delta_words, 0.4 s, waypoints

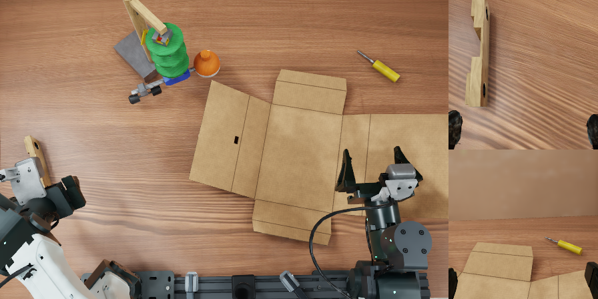R 248 708 224, -4 1 100, 100 3 4, 95. L -396 777 179, -17 76 62, 94 -7 34, 84. Camera 890, -4 95 32, 100 5 0

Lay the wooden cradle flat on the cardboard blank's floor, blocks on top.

L left 38 down 7 near 9 tipnear 8 ccw 3 tipleft 1 close 6
